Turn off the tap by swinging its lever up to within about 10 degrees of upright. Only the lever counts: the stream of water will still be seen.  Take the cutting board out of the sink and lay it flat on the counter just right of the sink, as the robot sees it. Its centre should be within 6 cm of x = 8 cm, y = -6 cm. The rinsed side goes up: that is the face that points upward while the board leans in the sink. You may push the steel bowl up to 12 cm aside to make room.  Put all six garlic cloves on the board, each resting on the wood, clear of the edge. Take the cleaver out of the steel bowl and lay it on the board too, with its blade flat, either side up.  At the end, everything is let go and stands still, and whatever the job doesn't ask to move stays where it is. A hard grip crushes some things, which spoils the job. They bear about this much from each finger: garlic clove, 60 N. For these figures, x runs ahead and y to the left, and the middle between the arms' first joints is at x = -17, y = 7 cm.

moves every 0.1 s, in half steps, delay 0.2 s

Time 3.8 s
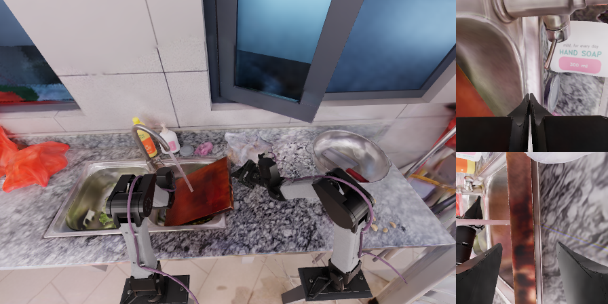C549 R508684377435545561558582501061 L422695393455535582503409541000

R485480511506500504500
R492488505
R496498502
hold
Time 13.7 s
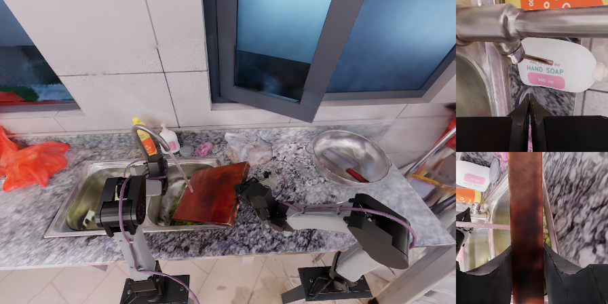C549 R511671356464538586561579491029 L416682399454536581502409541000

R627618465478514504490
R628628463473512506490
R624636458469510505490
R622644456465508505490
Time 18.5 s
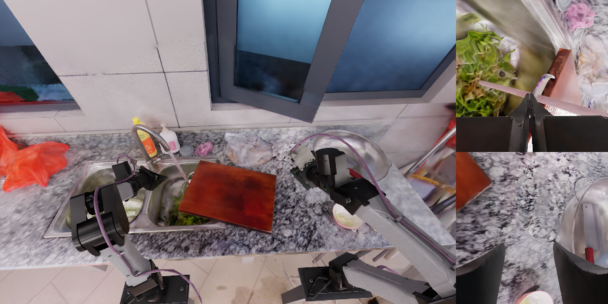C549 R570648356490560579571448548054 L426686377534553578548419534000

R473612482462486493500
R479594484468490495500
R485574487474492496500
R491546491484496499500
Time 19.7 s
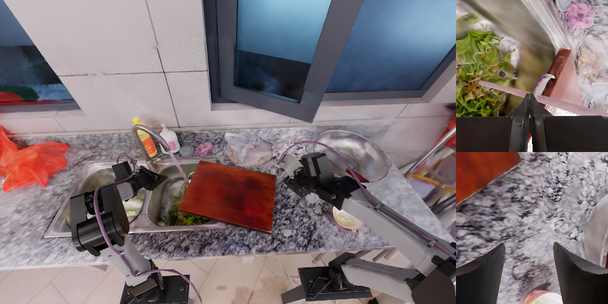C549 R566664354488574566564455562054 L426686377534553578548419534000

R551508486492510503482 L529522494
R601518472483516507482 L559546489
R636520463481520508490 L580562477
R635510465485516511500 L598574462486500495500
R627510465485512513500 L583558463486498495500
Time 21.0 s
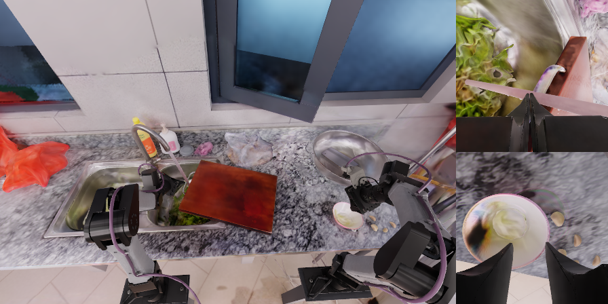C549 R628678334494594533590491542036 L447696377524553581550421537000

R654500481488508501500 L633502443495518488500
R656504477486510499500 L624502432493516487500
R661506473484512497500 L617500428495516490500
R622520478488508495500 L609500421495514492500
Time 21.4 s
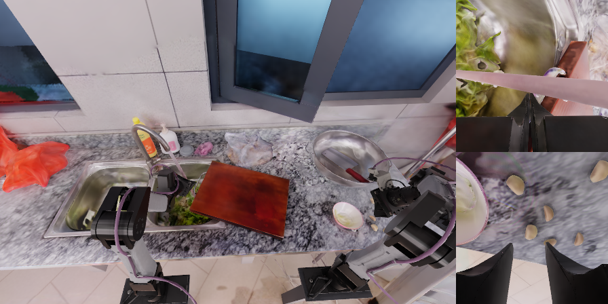C549 R651681330490597523594501533036 L462696374525553581549421537000

R586530485495502494500 L603500416497514492500
R547518492499498492500 L598498410497514492500
R534500501501496490500 L592498405497514490500
R528488502503496492500 L586498407497514490500
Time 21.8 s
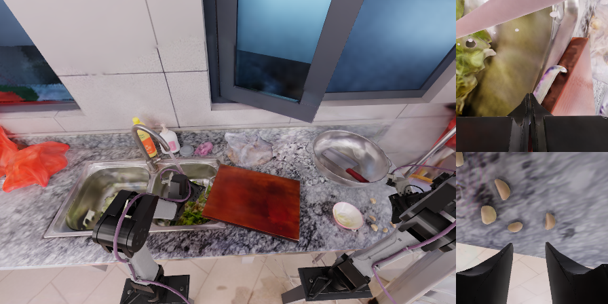C549 R664688326489598517596506528036 L473696367525554580550422537000

R524488502503498492500 L578498408497514492500
R524488504503498492500 L574496412497514492500
R524488504503498492500 L569496416497514492500
R522488504502498494500 L569498418497514490500
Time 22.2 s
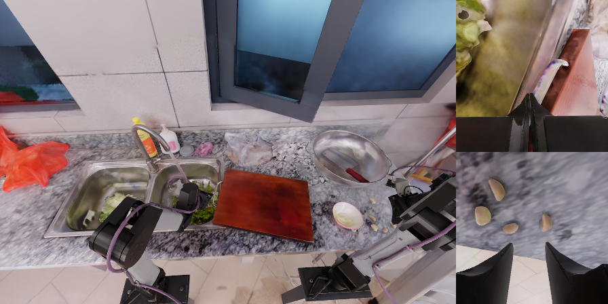C549 R665687326490598517596505529036 L482696358525554581550422537000

R514494501 L571498420497514490500
R508498499 L569498424495516490500
L568496430495516490500
L553496442497514490500
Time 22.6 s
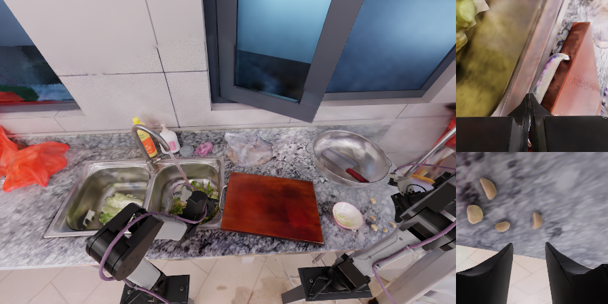C549 R667686327492598518595502530036 L488696350525554581550422537000

L538496453497514490500
L527496462497514492500
L525496464497514492500
L525496464497514492500
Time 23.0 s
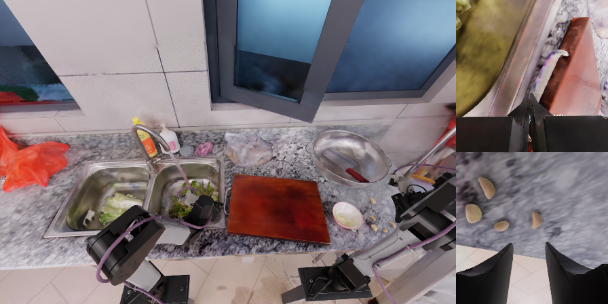C549 R667686327492598518595502530036 L492696348525554580550421537000

L525496464499514492500
L525496468499514494500
L524498472497514494500
L524498472497516494500
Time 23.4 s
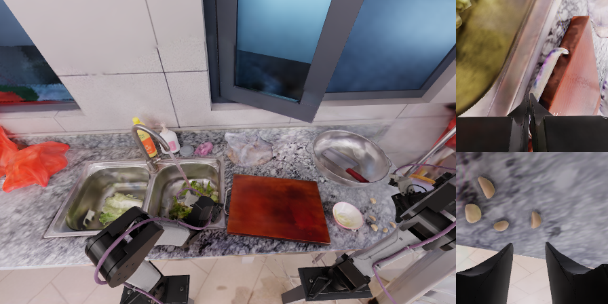C549 R667686327493598518595502530036 L492696347525554581549421537000

L524498476497514494500
L522498482498512496500
L517498485498510496500
L513498489498508496500
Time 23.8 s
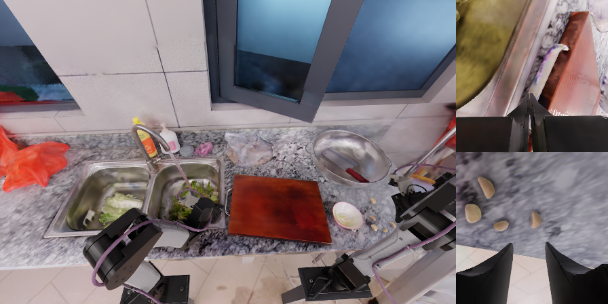C549 R667686327493598518595502530036 L493696345528554580549421536000

L509500493
L506500495
L504500496
L504500496
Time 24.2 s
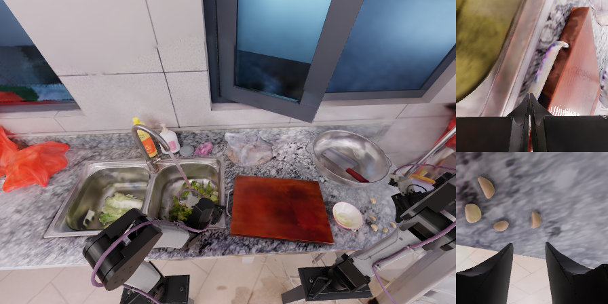C549 R667686327493598518595502530036 L494696344531554579549420535000

hold
hold
hold
R502506500
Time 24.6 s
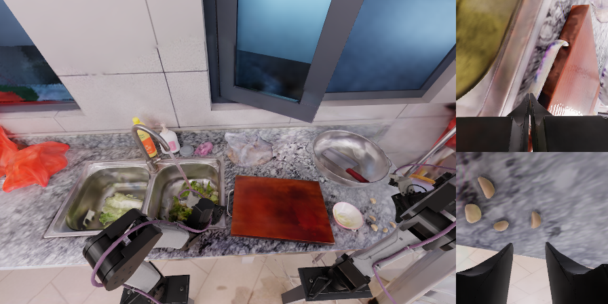C549 R667686327492598518595502530036 L495696343532554578549420535000

R504512502
R504514500
R504516502
R504516502
R502518500
R500520500
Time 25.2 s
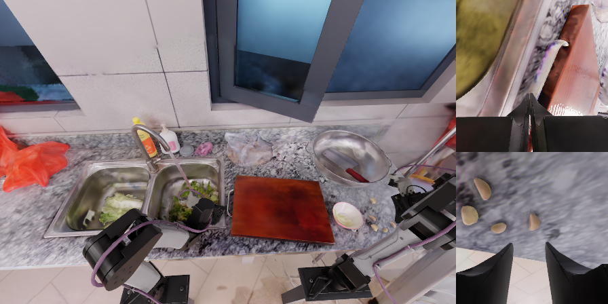C549 R668688327493598518595502530036 L495696343532554578549420535000

R500524498
R498524498
R494526496
R492526495
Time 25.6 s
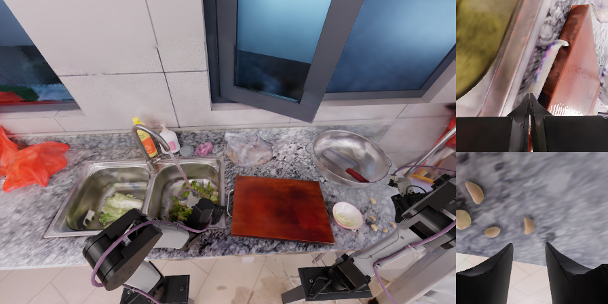C549 R670690328494598518596501530036 L495696343532554578549420535000

R489528493
R485532491
R483534491498500506500
R485532491
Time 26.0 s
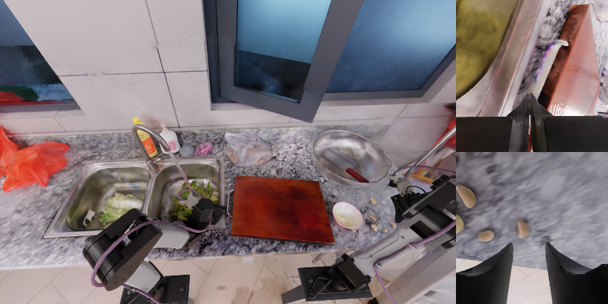C549 R671691329495598519596499530036 L495696343532554578549420535000

R483534491498500506500
R483534491498500506500
R481534490496500506500
R481534490496500506500
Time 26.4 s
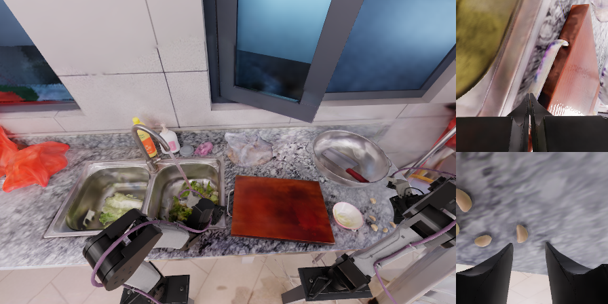C549 R671694329495598519596499529036 L495696343532554578549420535000

R483534491498498506500
R481532490498498506500
R481532490498498506500
R481534490498500506500
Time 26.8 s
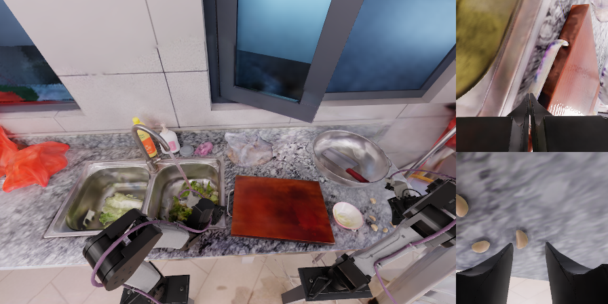C549 R671697329495598519596499529036 L495696343532554578549420535000

R483532491498500506500
R481534490496500506500
R481534490498500506500
R481532490498498506500
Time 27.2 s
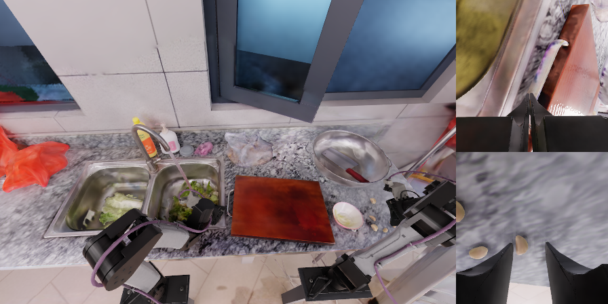C549 R671699329495598519596499529036 L495696343532554578549420535000

R500500500500500500500
hold
R500498500
hold
R500500500500500500465
R500500500500500500465
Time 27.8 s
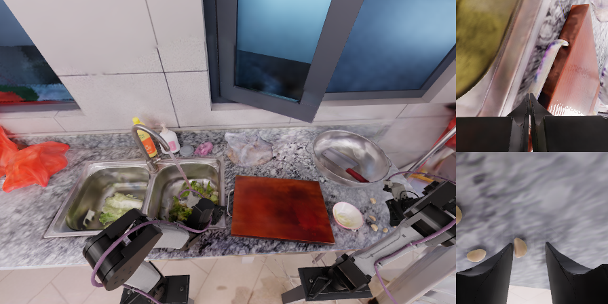C549 R672699329495598519596499529036 L495696343532554578549420535000

R500500500500500500485
R500500500500500500489
R500500500500500500489
R500500500500500500489
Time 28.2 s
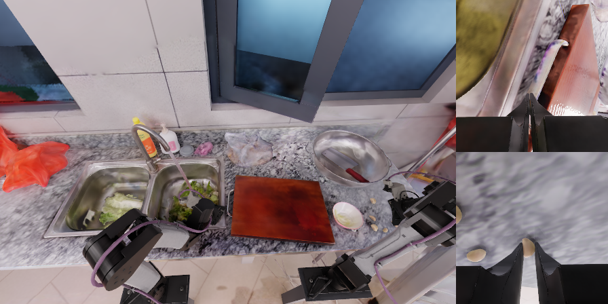C549 R672699329495598519596499529012 L495696343532554578549420535000

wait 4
R498458500 L472494500
R498418500 L446488499
R473396510502508496490 L422480501
R448386518505514490490 L401484510501492508500
R404400520505526490490 L393480509501490512540
R367424527504532494490 L395470505503490512540
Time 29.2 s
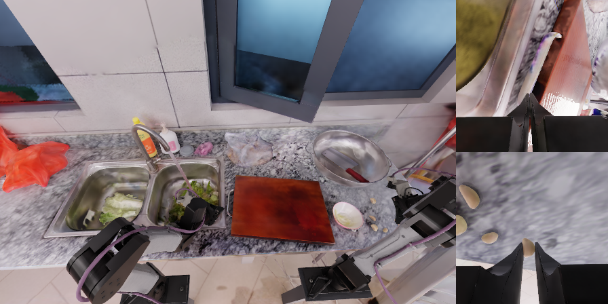C549 R668688328493598518596502527013 L490691341540553575546418533000

R340454519500540502490 L400452502505490512536
R338468514498546504490 L406446500505490512511
R341474511498550504490 L409438502507490511506
R343474509500552502490 L413424511511490511500
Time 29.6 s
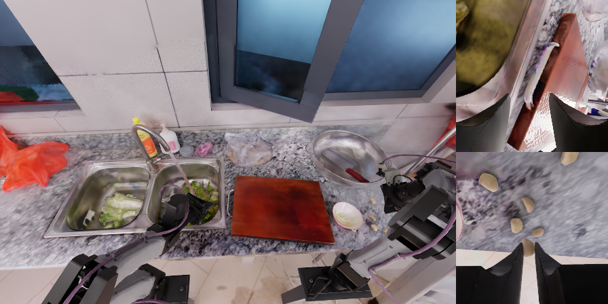C549 R646677334498598520599499515012 L477685337539556574547419536049

R345484509500554502490 L436434523513490509500
R345496507500556502490 L455454528513490511500
R345512505498558504490 L466482525507490511500
R349522503498560502490 L462492525505486512500
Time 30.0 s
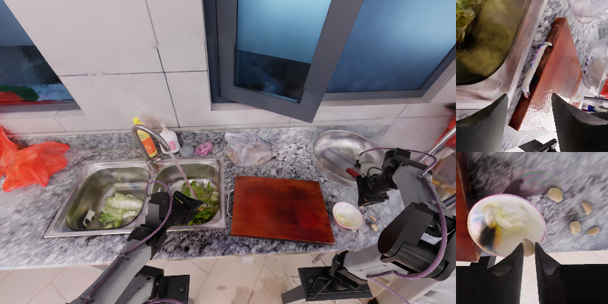C549 R620673338501598520600499498012 L471677336541553574546418533049

R353532504500560502490 L460492527505484512500
R357536504500562500490 L459492529505482512500
R365542505502560500490 L466494523503484510500
R373552507500560498490 L472498518501486508500
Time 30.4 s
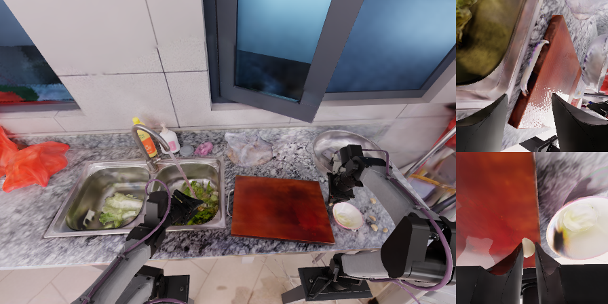C549 R594676342503598518598501480012 L470676336540553575547418532049

R420572497498548498490 L481504510499490506500
R462584493498538496490 L487504507500494504500
R495568486498526496490 L494502503
R502552482497516494490
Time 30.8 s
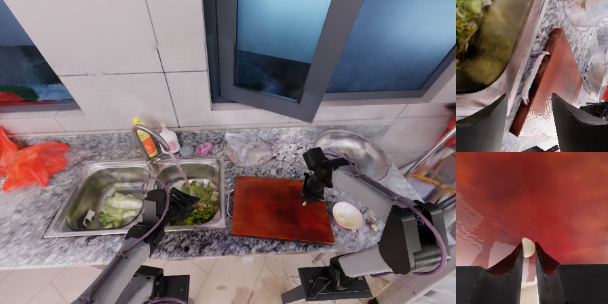C549 R578685345505598519592503461012 L467676338535554577548419534049

R503532484496508496490
R503520486498504496490
R503516484
R503514484
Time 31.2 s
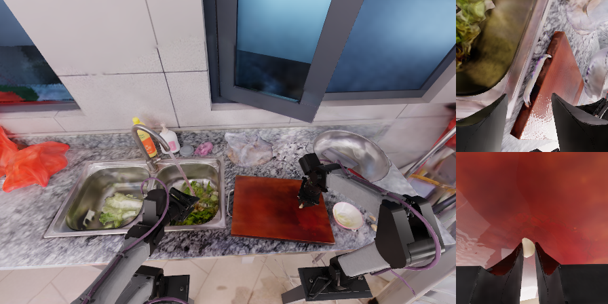C549 R578689345506598518589502455012 L466676339534554577549420535049

R503514484
R503514486
R501508488
R501502494
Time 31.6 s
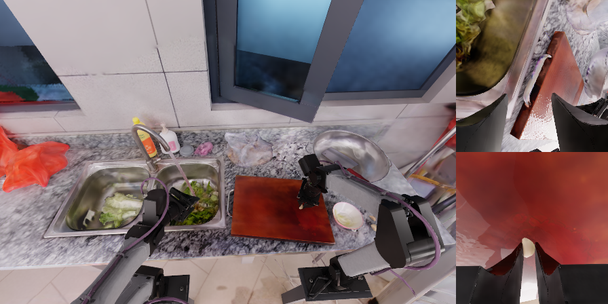C549 R578691344507598517589502455013 L466676339534554577549420535049

hold
hold
R500496502
R500496502
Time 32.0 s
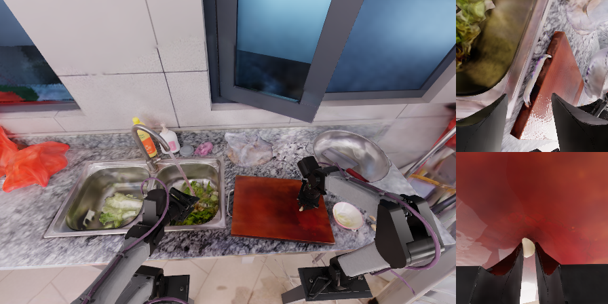C549 R578692343508598516589500455013 L466676339534554577548420535049

R500496502
hold
hold
hold
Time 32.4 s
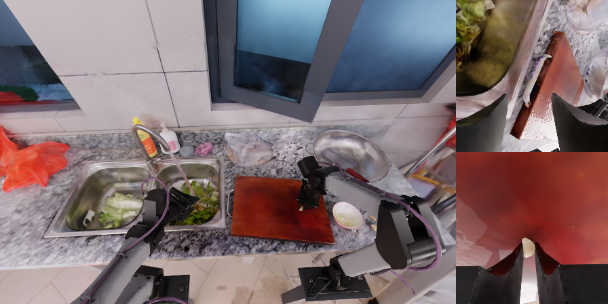C549 R578691343508598517589500455013 L466676339534554577548420535049

hold
R500500500500500500519
R500500500500500500519
R500500500500500500515
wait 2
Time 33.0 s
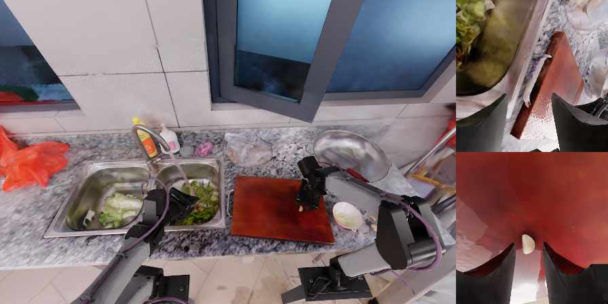C549 R578691343508598517589500455030 L466676339534554577548420535049

hold
R506458499
R512416497498504500500
R556402499502514504504
R596410508509526509500
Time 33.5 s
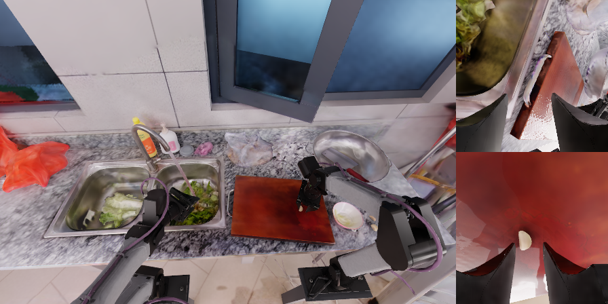C549 R579688338510599511589496455030 L466676339534554577548420535049

R634440487501532510500
R640456478497530512500
R642468478497526512500
R644472478499524512500
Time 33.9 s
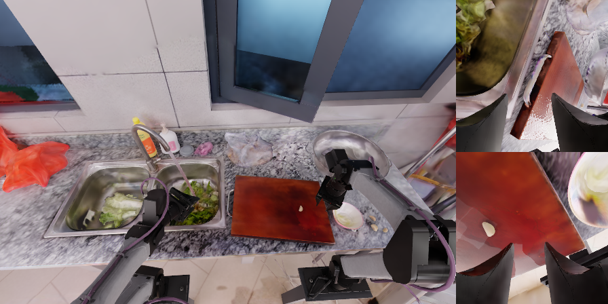C549 R600677336509599509576499435034 L466676339534554577548420535049

R646484478499524512500
R647498476495524514500
R647514474493524515500
R647522474495524516500
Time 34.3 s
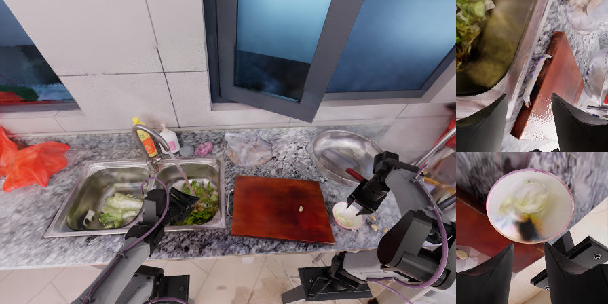C549 R624675331508599506561500421034 L466676339534554577548420535049

R649526474497526514500
R651528475497526514500
R614548484499518510500
R577568490501512508500
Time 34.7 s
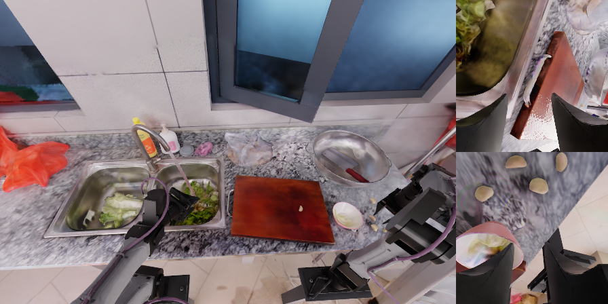C549 R650679325502600500544499410034 L466676339534554577548420535049

R536550499501504506500
R514528501501500508500
R506512502501498506500
R506510504503498506500
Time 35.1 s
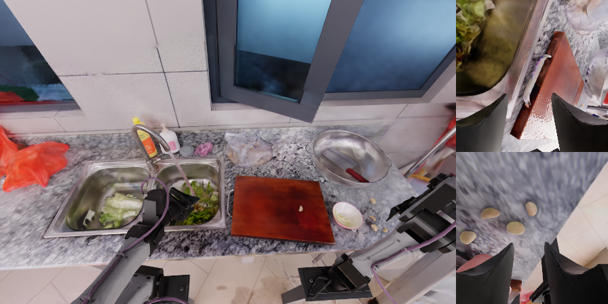C549 R662687322500600498537498407034 L466676339534554577548420535049

R506510504503498506500
R506510504503500506500
R506506504
R506500504
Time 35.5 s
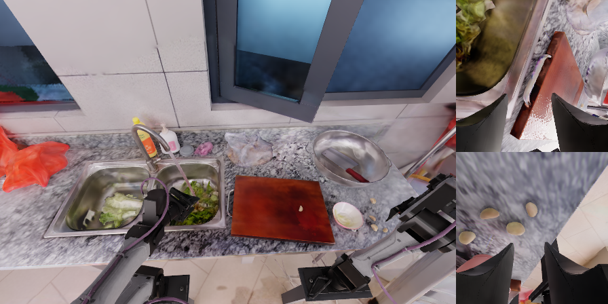C549 R662688322498600498537499407034 L466676339534554577548420535049

R506496504
R504498502
hold
hold
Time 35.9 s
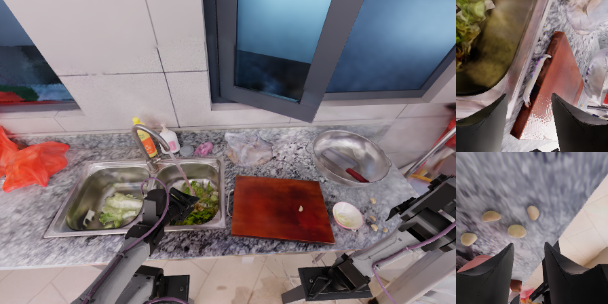C549 R663688323498600500537501407034 L466676339534554577548420535049

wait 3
R502524496
R505548492
R501560490
R483566483496498506500
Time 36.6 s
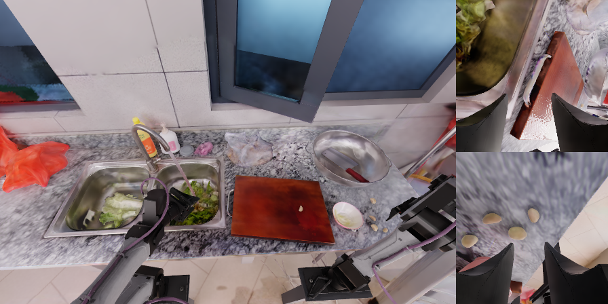C549 R665690324501600502537501407034 L466676339534554577548420535049

R481554486496498506500
R481542488496498506500
R483528489496500506500
R483520489496500506500
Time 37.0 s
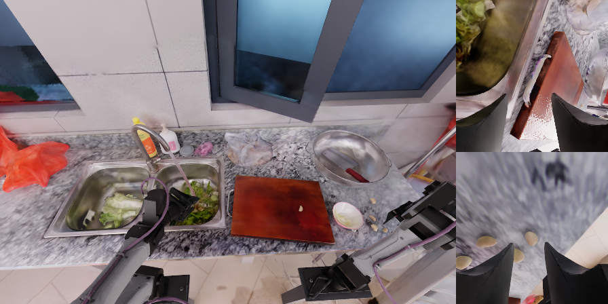C549 R665697323500600501537501407034 L466676339534554577548420535049

R483516491
R485516491
R485516491
R485516491
R487512491
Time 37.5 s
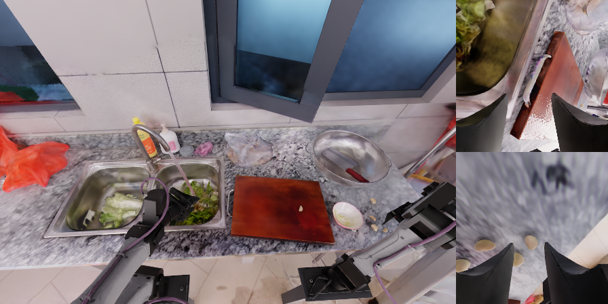C549 R665698323499600501537501407034 L466676339534554577548420535049

R492508495
R496502498
hold
hold
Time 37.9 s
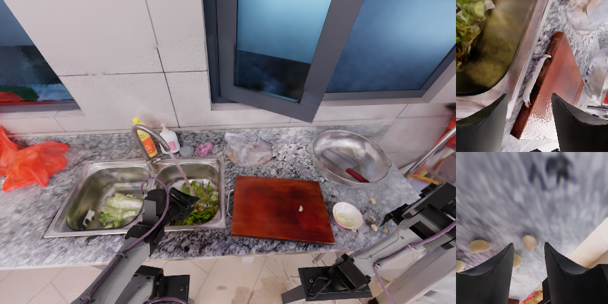C549 R663700322497600500537501407034 L466676339534554577548420535049

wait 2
R500500500500500498467
R502498500500500498467
R500498500500500500485
R502496500500500498489
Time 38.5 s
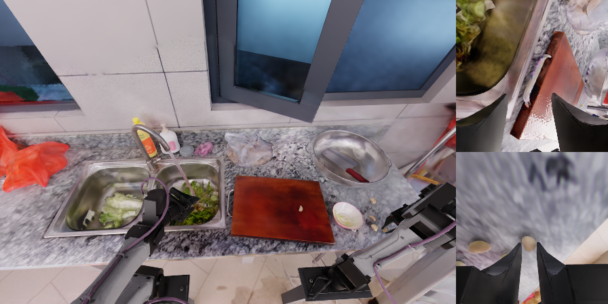C549 R663700322497600500537501407013 L466676339534554577548420535049

R502496500500500498489
R502496500500500500489
hold
hold
hold
R502496502
R502496502
R504496502
R504498502
R504498502
R504498502
R504498502
R504498502
R504498502
R504498502
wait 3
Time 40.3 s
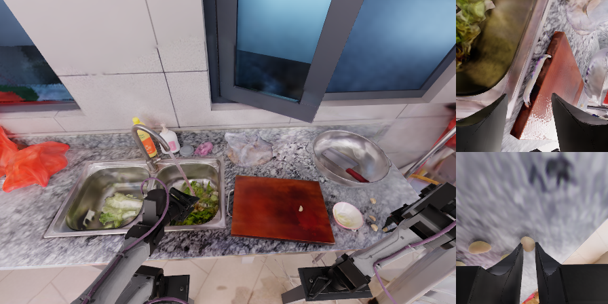C549 R664700322498600500537501407013 L466676339534554577548420535049

hold
R500460500
R498418500
R495390508502498494490
R491378517507496489490
R449400534507490489490
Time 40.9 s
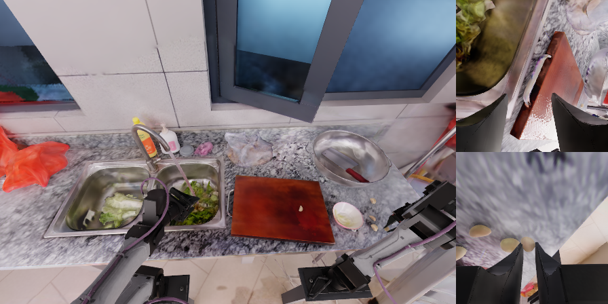C549 R662691321493600497537500407013 L466676339534554577548420535049

R405428550505484492490
R371458559502480496490
R353482552500482500490
R348498543498484502490
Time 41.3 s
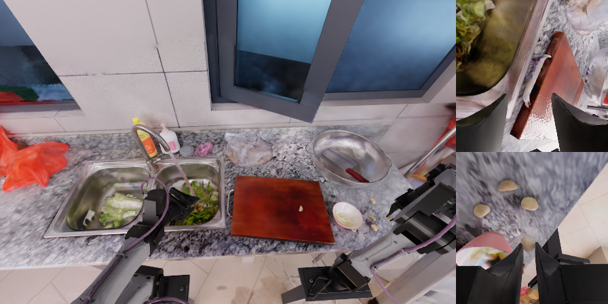C549 R650676329499600501547501412013 L466676339534554577548420535049

R348504541496486502490
R350508539496488502490
R350510539496490502490
R352516536496492500490
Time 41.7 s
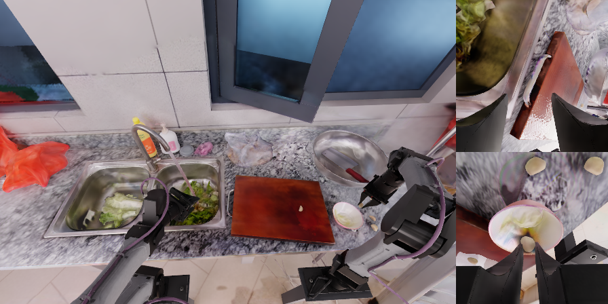C549 R628675338499600501559502419013 L466676339534554577548420535049

R354520536496492500490
R357522534496492500490
R362528540496492500490
R378542544496494498490
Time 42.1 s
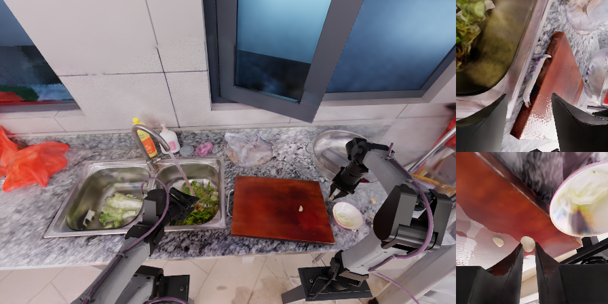C549 R599675347498600500570502429013 L466676339534554577548420535049

R392550547498494498490
R433562528
R469572515
R494564498496506498490
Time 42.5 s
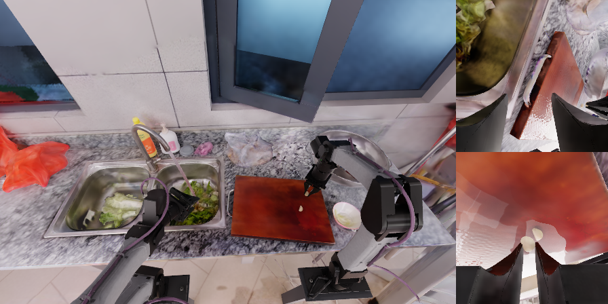C549 R580683355497600500576502435013 L466676339534554577548420535049

R500560478490504495490
R500542478490504495490
R500530480492502495490
R500526482492502497490
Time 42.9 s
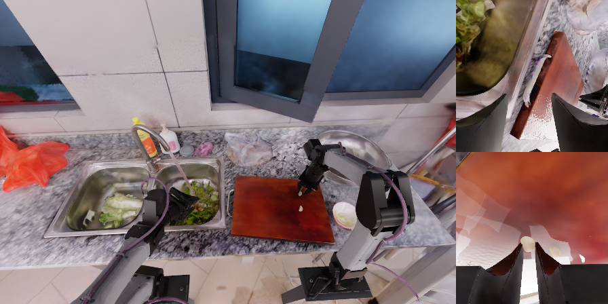C549 R580688356497600502575503434013 L466676339534554577548420535049

R500526482492502497490
R498524482492500497490
R500524482492500497490
R499520484494500498490
R499512492
